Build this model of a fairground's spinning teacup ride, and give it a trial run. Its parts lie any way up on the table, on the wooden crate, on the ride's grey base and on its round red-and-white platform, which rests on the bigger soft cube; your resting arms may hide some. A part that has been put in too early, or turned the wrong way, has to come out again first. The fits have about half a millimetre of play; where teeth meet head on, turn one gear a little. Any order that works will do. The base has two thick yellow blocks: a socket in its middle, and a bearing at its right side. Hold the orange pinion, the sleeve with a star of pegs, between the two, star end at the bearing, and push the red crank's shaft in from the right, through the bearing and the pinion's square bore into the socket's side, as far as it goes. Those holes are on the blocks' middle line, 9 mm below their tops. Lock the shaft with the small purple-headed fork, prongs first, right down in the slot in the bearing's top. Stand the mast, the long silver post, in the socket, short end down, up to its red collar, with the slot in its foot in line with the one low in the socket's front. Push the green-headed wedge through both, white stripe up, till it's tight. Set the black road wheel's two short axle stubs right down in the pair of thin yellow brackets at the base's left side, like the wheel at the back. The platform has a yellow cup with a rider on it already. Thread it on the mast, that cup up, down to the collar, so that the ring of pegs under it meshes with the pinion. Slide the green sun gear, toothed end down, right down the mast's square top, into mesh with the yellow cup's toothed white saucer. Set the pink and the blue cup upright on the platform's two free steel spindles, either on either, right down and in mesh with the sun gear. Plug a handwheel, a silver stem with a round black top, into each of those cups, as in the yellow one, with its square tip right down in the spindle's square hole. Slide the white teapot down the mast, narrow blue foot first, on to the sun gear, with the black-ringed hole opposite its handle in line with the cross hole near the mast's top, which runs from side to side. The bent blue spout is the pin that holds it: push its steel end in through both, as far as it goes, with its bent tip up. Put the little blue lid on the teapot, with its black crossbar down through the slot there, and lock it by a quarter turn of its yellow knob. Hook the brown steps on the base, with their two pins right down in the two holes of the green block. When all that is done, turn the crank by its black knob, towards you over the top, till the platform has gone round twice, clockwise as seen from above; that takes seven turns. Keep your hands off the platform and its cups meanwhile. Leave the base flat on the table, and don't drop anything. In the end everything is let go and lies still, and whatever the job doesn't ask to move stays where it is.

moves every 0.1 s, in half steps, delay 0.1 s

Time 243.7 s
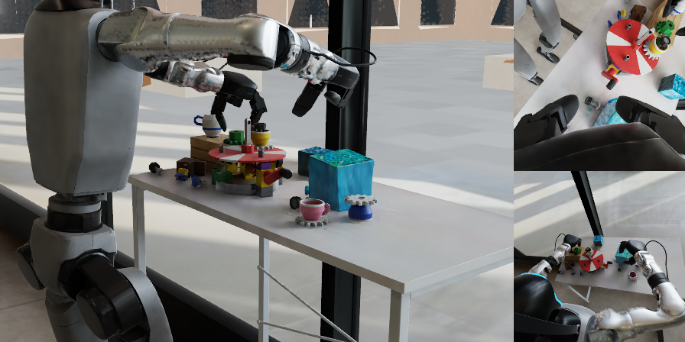C512 R520539574454573550537464586040e499507504 L486560646501600508597497526047e431519618

L494520502
L494522502
L494522502
L496522501
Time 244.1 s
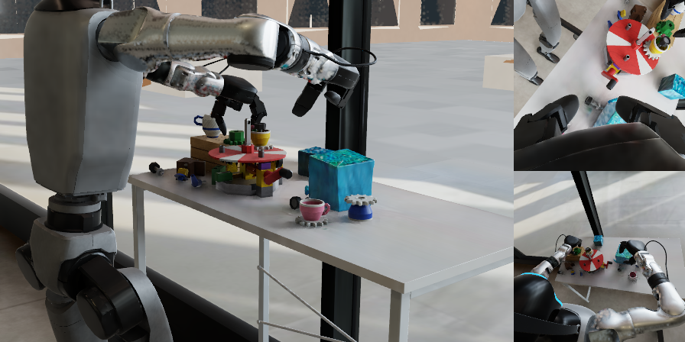C512 R520539574454573550537464586040e499507504 L486563647501600508596497526047e432520617

L496516501
L496512501
L494508500500498503460
L494508500500498503460
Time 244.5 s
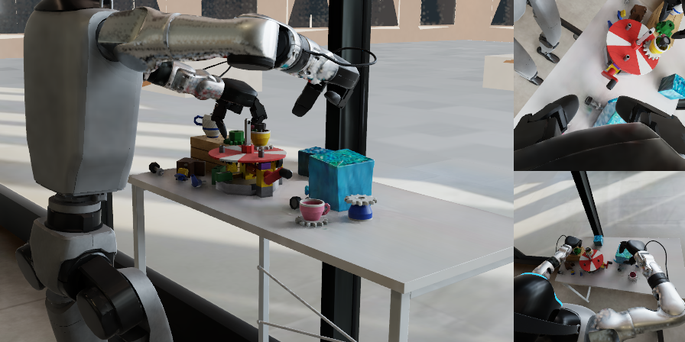C512 R520539574454573550537464586040e499507504 L486564647501600508596497526045e433521616

L493508501500498503460
L493508501500498503473
L493508501500498503473
L493508501500498503473
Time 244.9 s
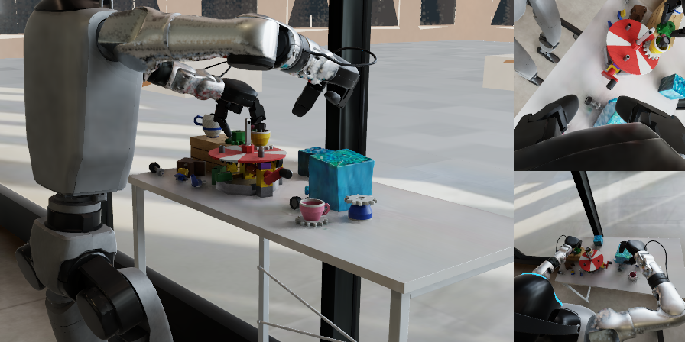C512 R520539574454573550537464586040e499507504 L486564647501600509596497527031e433521616

L493506501
L494506500
L494506500
L496506501
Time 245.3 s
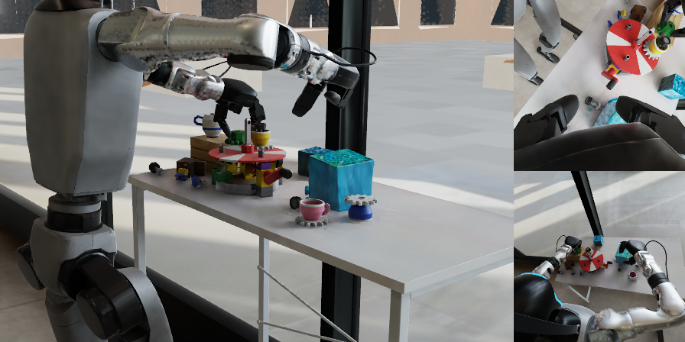C512 R520539573454573550537464586040e499507504 L486564647501600509596497527031e433521616

L496506498
L497506497
L497506497
L496506498
L497494497
L497482497
L498468494
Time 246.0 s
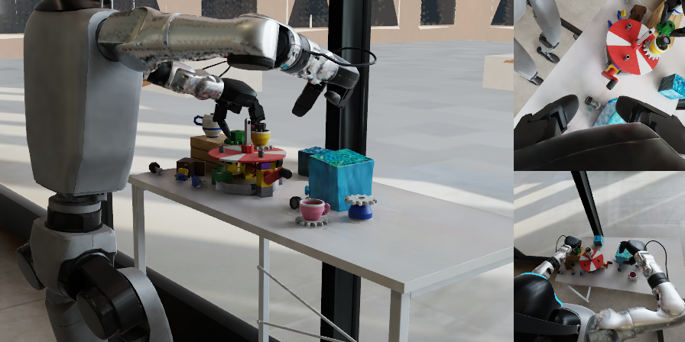C512 R520539573454573550537464586040e499507504 L485563647499600508596499528031e432520617

L504452489
L508434472503500503490
L510422457504498507490
L517412437508490509490
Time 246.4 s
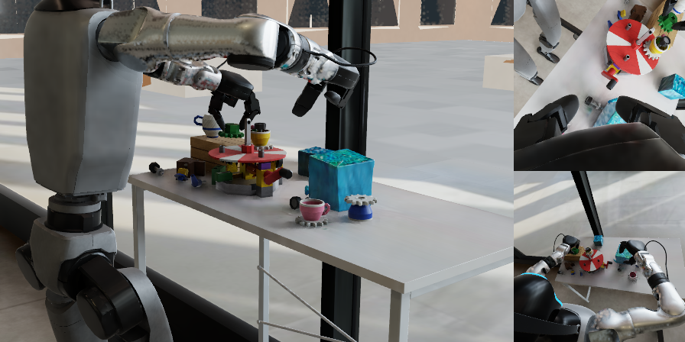C512 R520539573454573550537464586040e499507504 L483558645494599508596504529031e430517619

L522410425511482506490
L530418418510476496490
L532428419509474489490
L532444421504476483490
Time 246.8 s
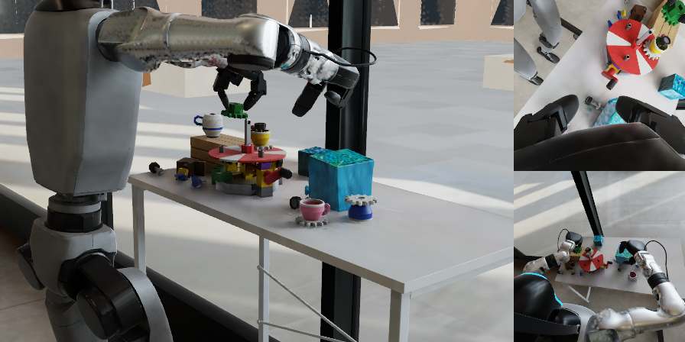C512 R520539573454573550537464586040e499507504 L486545632487599511592508539031e434511618

L530452425503478479490
L526468432498484480490
L523476438497488479490
L517494459497494484490
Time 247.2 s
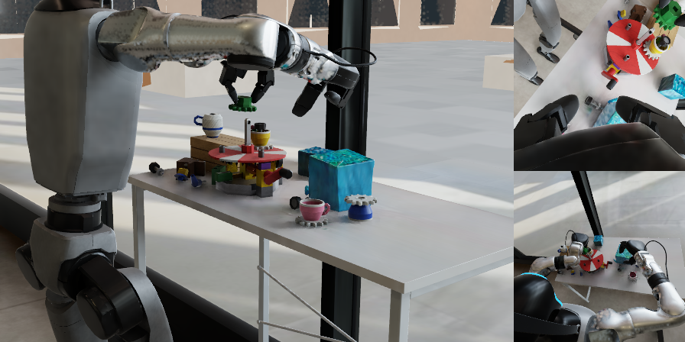C512 R520539573454573550537464586040e499507504 L491541618493599509587502550031e442509613

L513508475499498487490
L512512489503502492490
L510508496503502492490
L511496501503502492490
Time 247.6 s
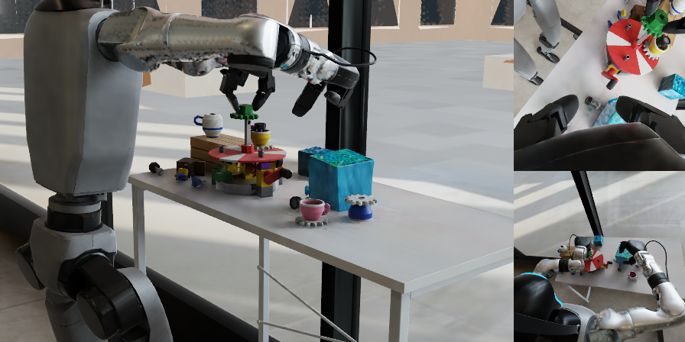C512 R520539573454573550537464586040e499507504 L491545614495600507586500552031e444512611

L511490498502502493490
L513484497502502493490
L512484495502502493490
L510484496502502493490
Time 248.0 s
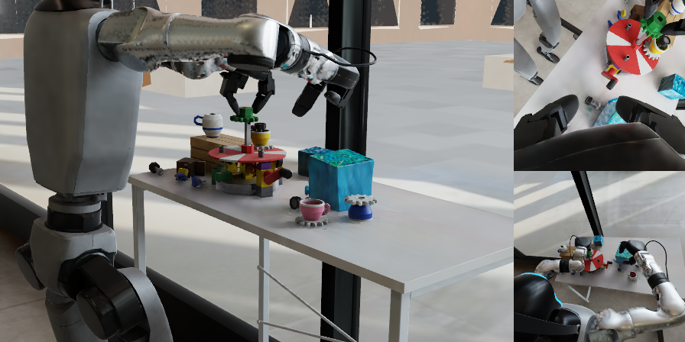C512 R520539573454573550537464586040e499507504 L491546614496600507585500552031e444513610

L510484496502502493490
L509486498503502495490
L507490499
L504494499
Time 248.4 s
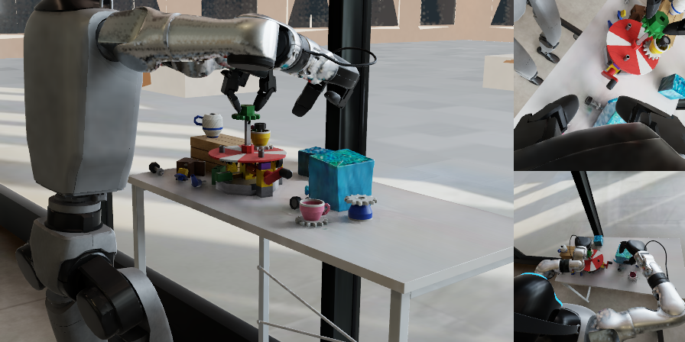C512 R520539573454573550537464586040e499507504 L492544614498600508585498552031e444513610

hold
hold
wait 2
L501506502
L501512502
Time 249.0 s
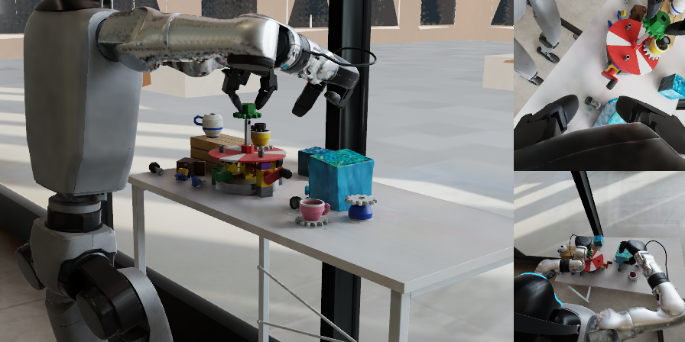C512 R520539573454573550537464586040e499507504 L493544614498600509586497551031e444513610

L500516503
L498520501
L498520501
L499520498
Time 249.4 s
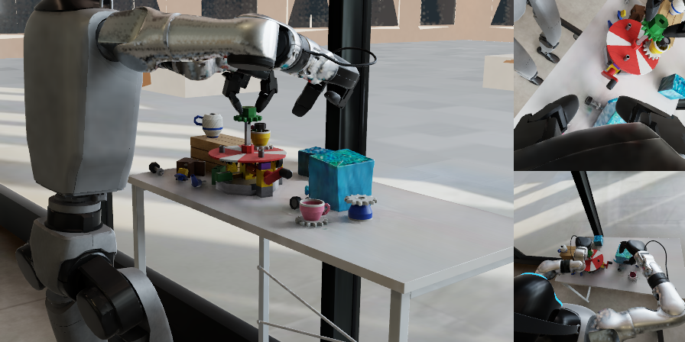C512 R520539573454573550537464586040e499507504 L493546614499600509586496552031e444514610

L499516498
L499512498
L500512500
L499512498
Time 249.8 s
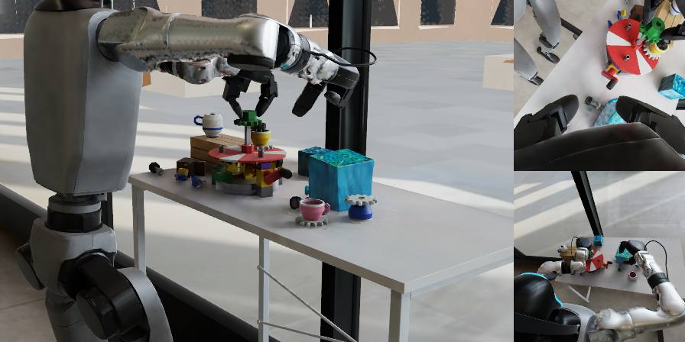C512 R520539573454573550537464586040e499507504 L493548614499600509586496552031e444516609

L499514498
L497514500e494520500
L497518500e493524498
L500518500500504500490
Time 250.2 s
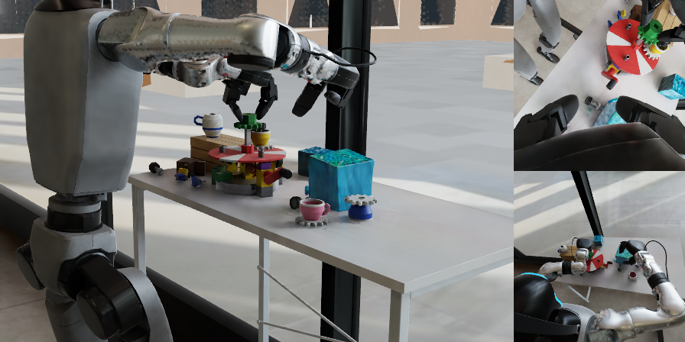C512 R520539573454573550537464586040e499507504 L493550614499600509585496552031e444518609

L500516500
L499518498501506502490
L499518498500506503490
L500520497500508503490
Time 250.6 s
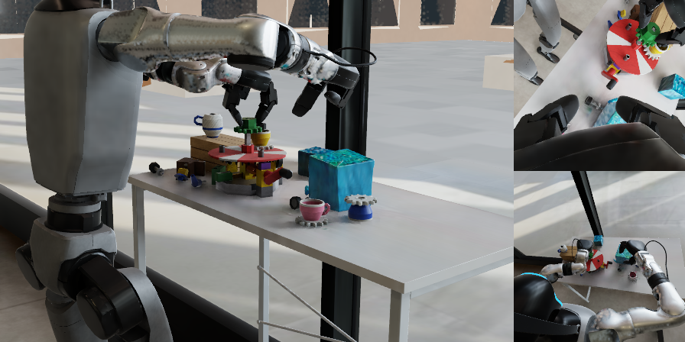C512 R520539573454573550537464586040e499507504 L493552614499600510586496550031e443521609

L499520498
L497522497
L500500500500500500490
L500500500
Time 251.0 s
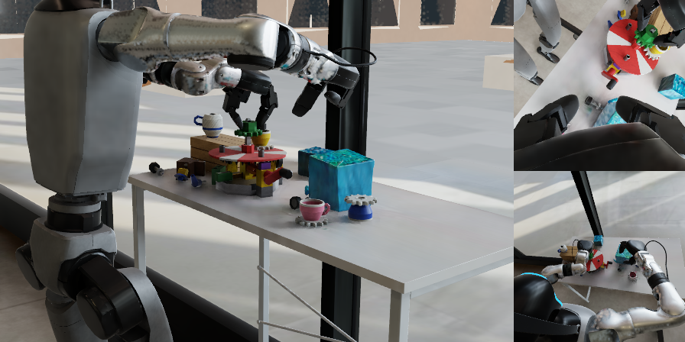C512 R520539573454573550537464586040e499507504 L493553615500600510587495549031e442522609

L497502497
hold
hold
L496504498
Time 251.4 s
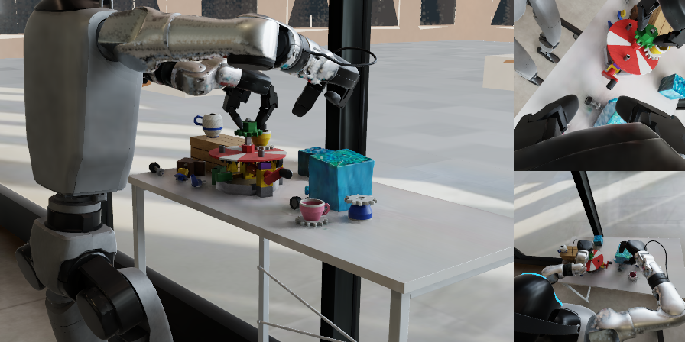C512 R520539573454573550537464586040e499507504 L493553615500600509587495549031e442522609

L496508498
L496508498500496500490
L496508498500490500490
L499506498498490501490
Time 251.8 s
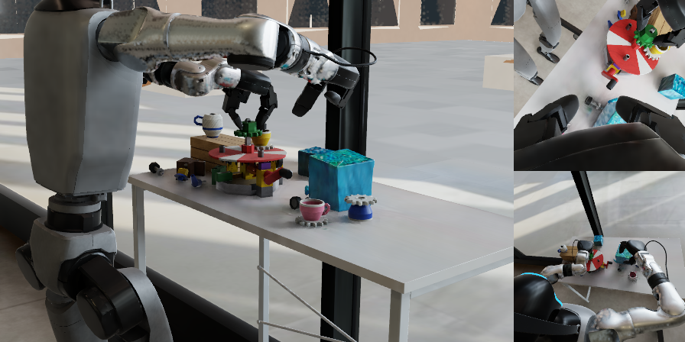C512 R520539573454573550537464586040e499507504 L493553614500600510586495550031e442522609

L498506501500492503490
L500504503500506503490
L500504503498516501490
L497502500498524501490
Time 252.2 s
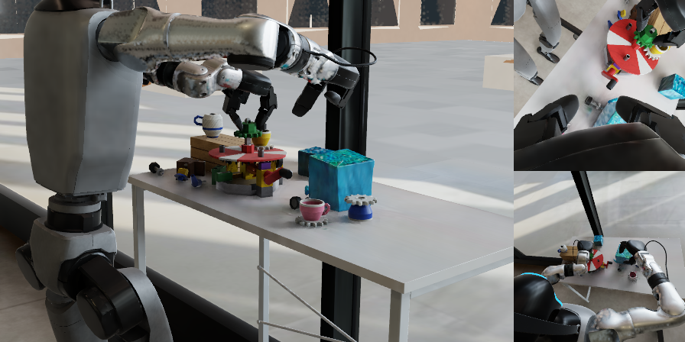C512 R520539573454573550537464586040e499507504 L493554615500599510586495551031e443522608

L494504500497522500490
L493504498500508500490
L493504498500494500490
L496504498498480501490
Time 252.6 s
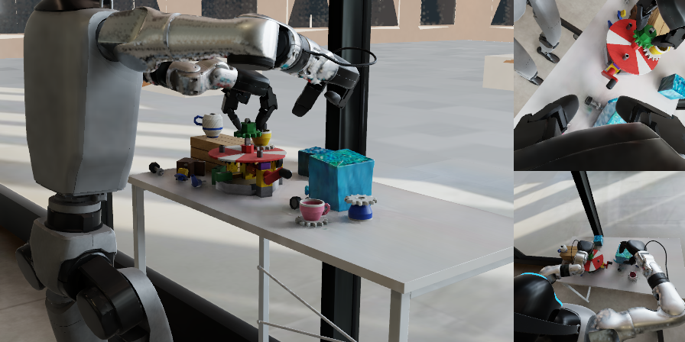C512 R520539573454573550537464586040e499507504 L492554615501599510590495542031e440522610

L499504496498474501490
L502504499498476501490
L500504503500482503490
L500504503500500503490
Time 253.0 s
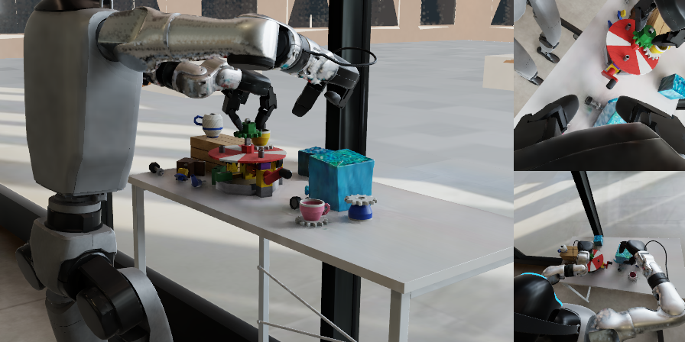C512 R520539573454573550537464586040e499507504 L493554614500600510584494554031e443522608

L498504504498512501490e482514510
L497504500498516501490e481516511
L499500498500510500490
L499500498
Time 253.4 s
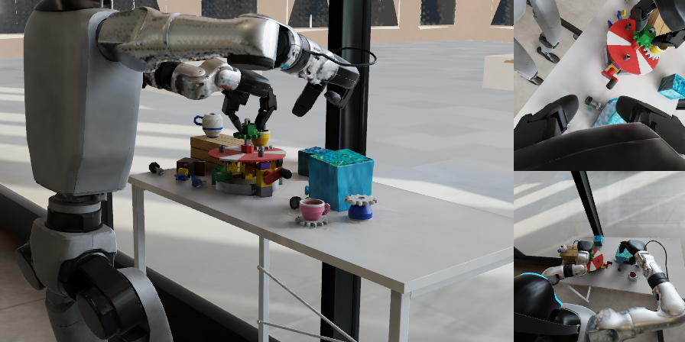C512 R520539573454573550537464586040e499507503 L492554615500599510586495550031e442524608

hold
L497504497
L497504497
L499504498
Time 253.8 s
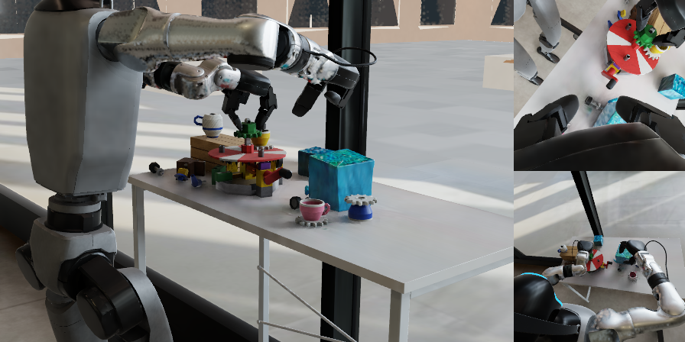C512 R520539573454573550537464586040e499507503 L492554615500599511587495549031e441524608

hold
hold
hold
L498506501500500500507
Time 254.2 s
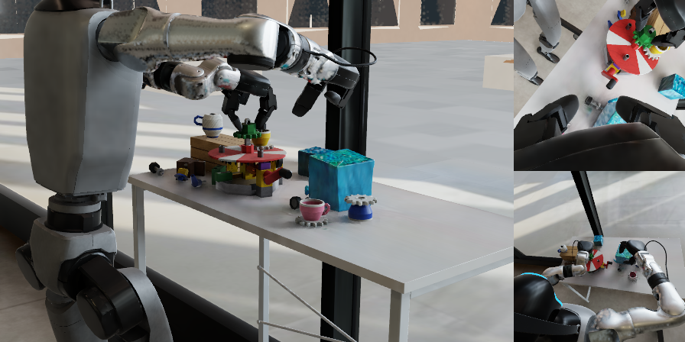C512 R520539573454573550537464586040e499507503 L492554614500599510587495549031e441524608

L497512500
L498510501
L500512500
L500514500
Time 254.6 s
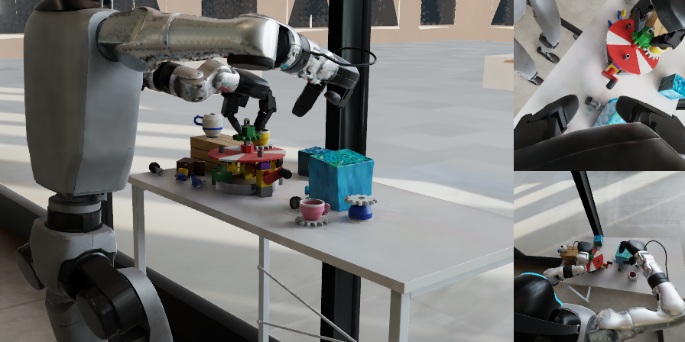C512 R520539573454573550537464586040e499507503 L492556614500599510587495549031e441525608

L500512500
L500512500
L500514500
L500512500
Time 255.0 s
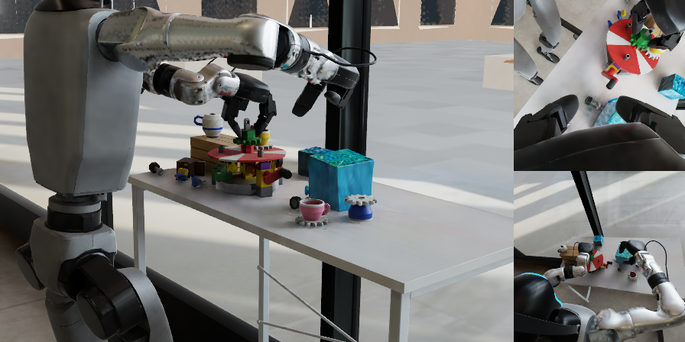C512 R520539573454573550537464586040e499507503 L492558614500599510587495549031e441527607

L498512501
L498514501
L499514498
L497514500
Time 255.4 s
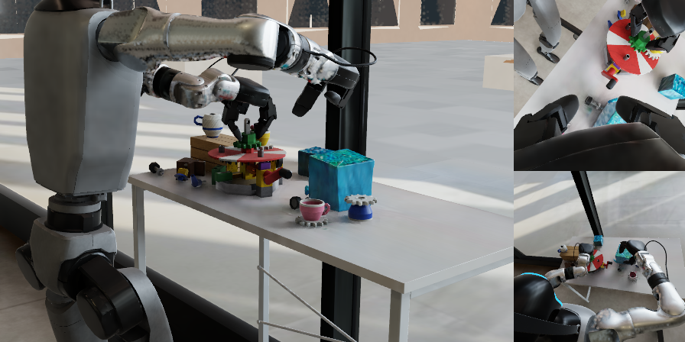C512 R520539573454573550537464586040e499507503 L492559614501599510587494549031e441528607

L497510500
L500510500
L498512501
L498516501
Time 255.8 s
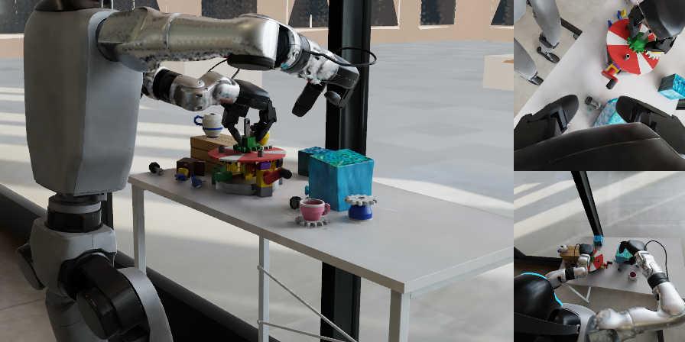C512 R520539573454573550537464586040e499507503 L492561614501599510587494549031e440529606

L497512500
L497508500
L497504500
L497504500
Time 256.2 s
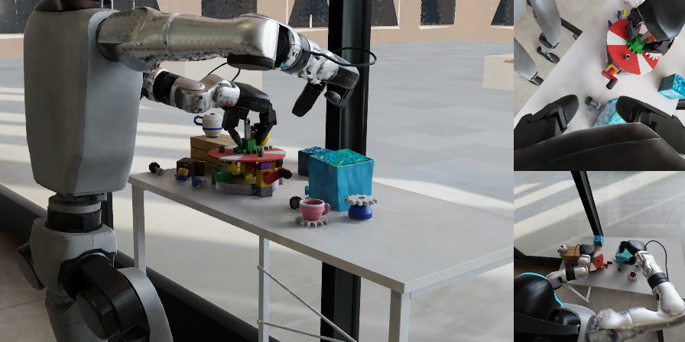C512 R520539573454573550537464586040e499507503 L492562614501599510587494549031e440529606

L497506500
L497504500
L497504500
L500500500
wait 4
L500500500500500500519
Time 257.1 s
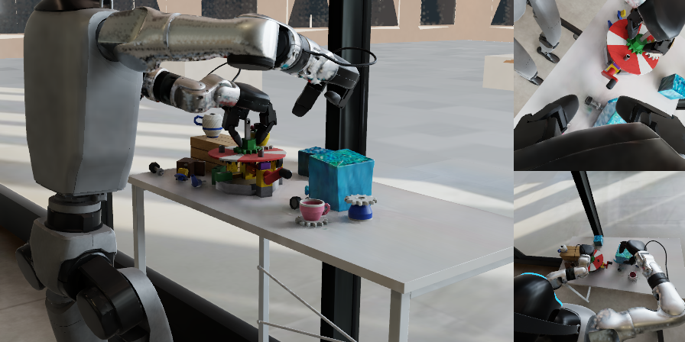C512 R520539573454573550537464586040e499507503 L492562614501599510587495549031e441529605

L500500500502500499519
L500500500502500499513
L502500499502502499509
L502498499502502499507
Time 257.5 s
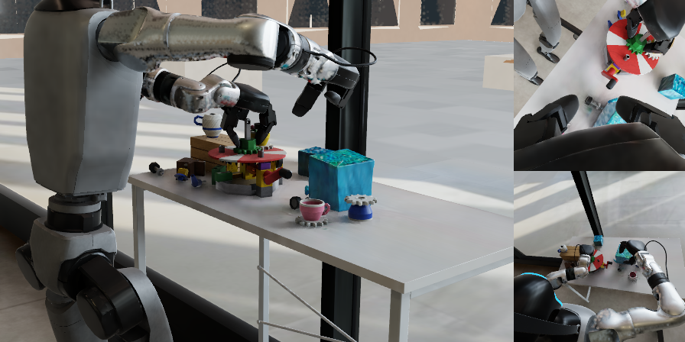C512 R520539573454573550537464586040e499507503 L492562615500600510587495550037e440529605

L502498499502502499506
L502498499502502499505
L502498499500500500505
L500500500500500500505
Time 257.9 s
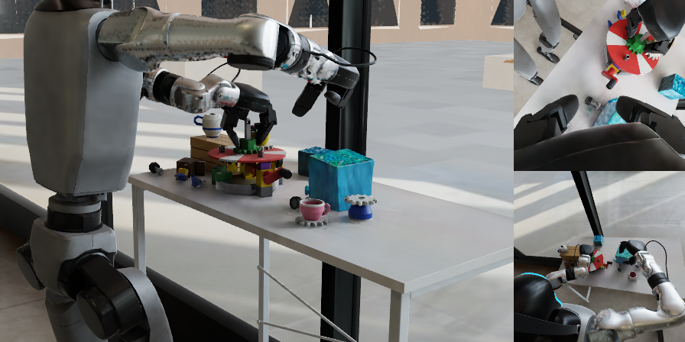C512 R520539573454573550537464586040e499507503 L492562615501599510587494549038e440529606

L500500500500500500505
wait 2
R505510496498504504523 L499488498
R508522493498508510523 L500476497
R514542485496514514519 L500460494
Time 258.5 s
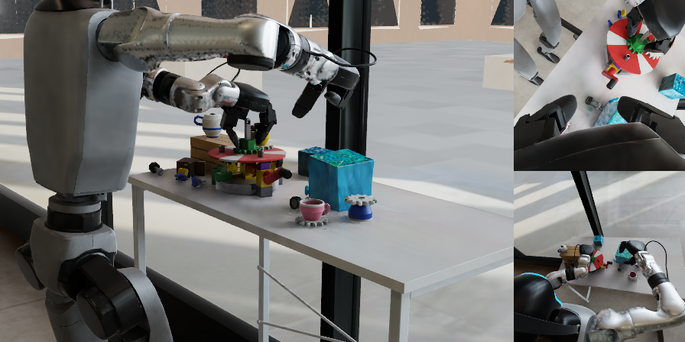C512 R521540573454573550538465586047e499507504 L492561615500599510587495549039e440529606

R515554481496516520513 L500452494500500497500
R517570471493520522509 L498446501503502495500
R521580466491522524507 L498442507503502492500
R518586460489522521506 L492430515502502487500
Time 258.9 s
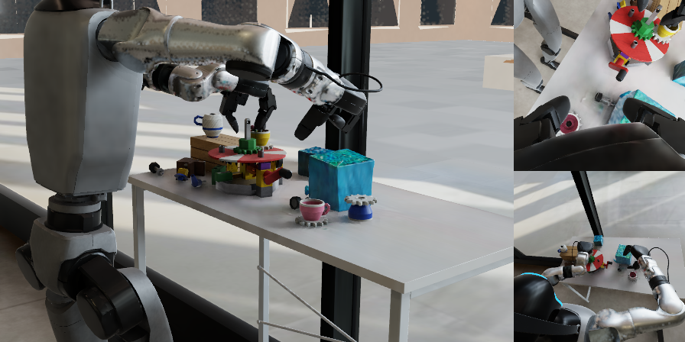C512 R524550569451570552550473582058e500511504 L492553615502599512587493548039e440524609

R518584460487522519505 L487418519501504486500
R514576461489520515505 L470406529495510488500
R514572464489518512505 L455400537491514492500
R511562467489516509500 L439430543476526503500
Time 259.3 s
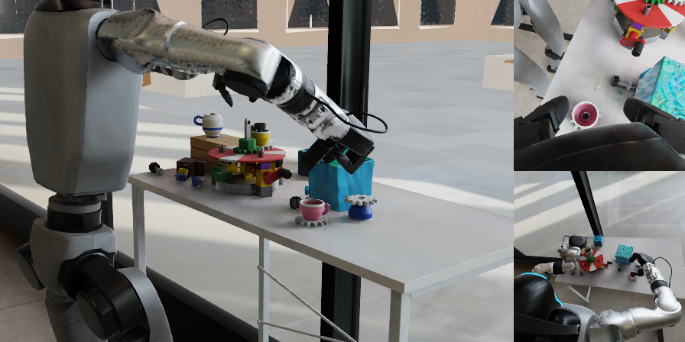C512 R526564563450568554562485577059e499516505 L487540621508599513587487547039e434517616

R509556471491514508500 L435460538467538511500
R506546473492512507500 L440488526456546501500
R504540478494510505500 L451498511450550488500e400516510
R502524485494506502500 L460494497448542468500e411524498
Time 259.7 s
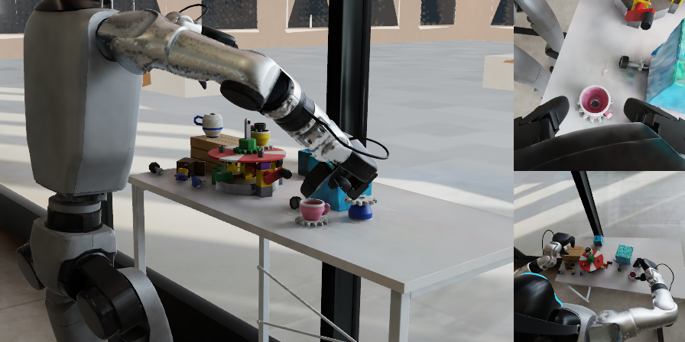C512 R528573558451569554568491572060e499520506 L474535630503600492595500532039e416513623

R501514492 L468480496452534457500
R499508496 L472468501457518450500
R499506496 L471466504459508451500
R497506497 L470472511463494458500
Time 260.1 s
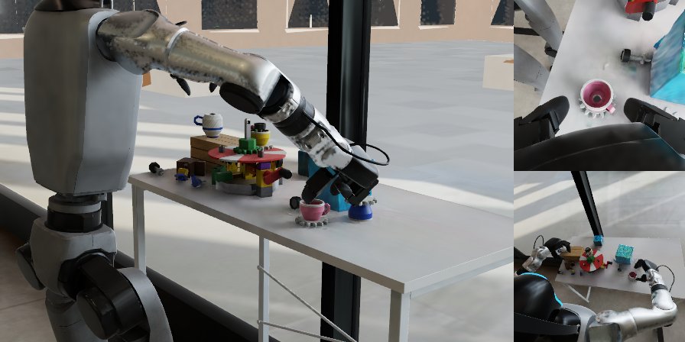C512 R528575557452569554570492571060e499521506 L466538632517591463598489518039e402517622

R497506497 L468478515468486464500
R499504498 L482480513482488476500
L494478508492494485500
L501478504498498491500
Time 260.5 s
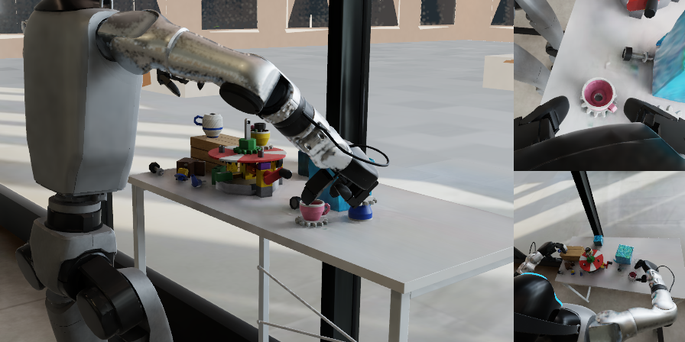C512 R528575557452569554570493571060e499521506 L461537633533580451594477526039e395519620

L500484503498498494500
L500486503
L500488503
L500492503
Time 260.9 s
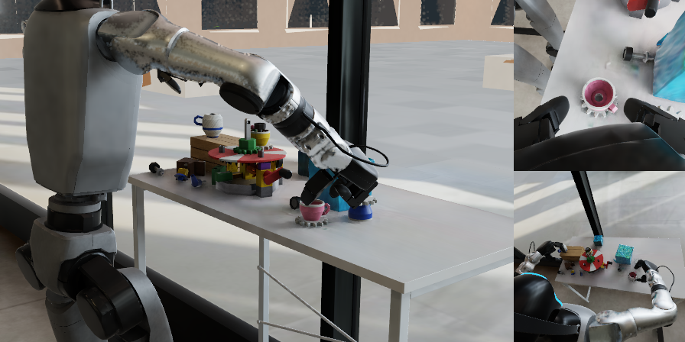C512 R528575557452569554570493571060e499521506 L461536633535580451593476527039e394518620

L498496501
hold
hold
hold
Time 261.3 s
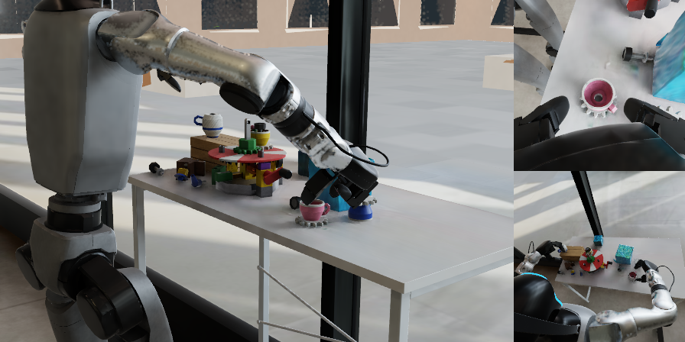C512 R528575557452569554570493571060e499521506 L461536634536579450593475527039e394518620

hold
R495506504
R491512508
R488516511
R487518509
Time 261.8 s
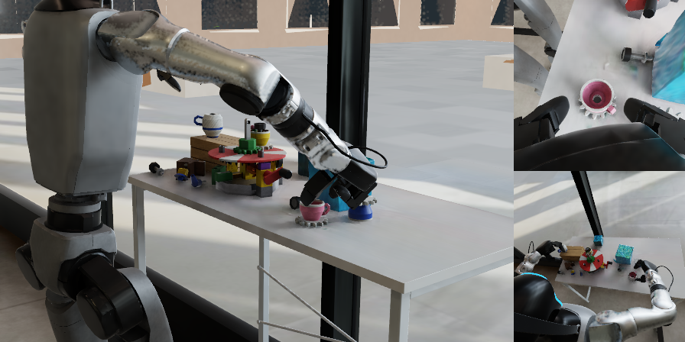C512 R528576558452569554570493571060e499522507 L461536634536579450593475528039e394518620

R488514505
R487514503
R487516503
R487516506
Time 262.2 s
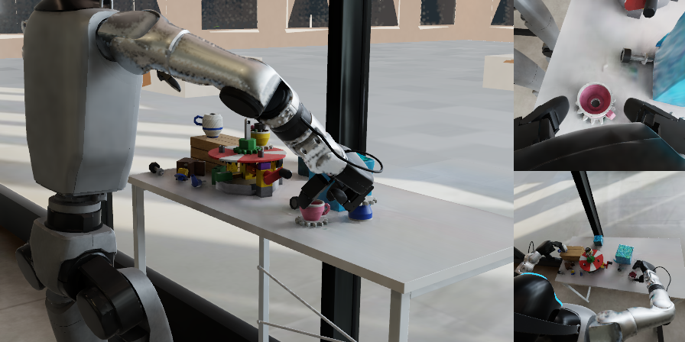C512 R527578560453569555571492570060e499523507 L460536634536579450593475528039e394518620

R488516505
R489516502
R492512499
R493508498
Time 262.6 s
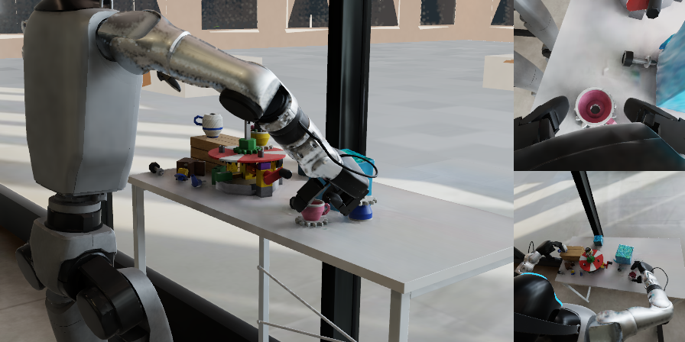C512 R525580561452569555570493571060e499524508 L460536634536579450593475528039e394518620

R495506497498500501460
R495506497498500501460
R496504498500498500460
R496504498500498500463
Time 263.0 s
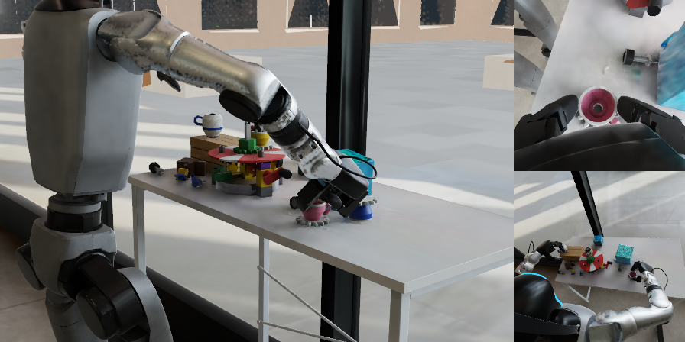C512 R525580561453569555571493570041e499524508 L460536634536579450593475528039e394518620

R496504498500498500463
R496504498498498501463
R496502498
R496502498
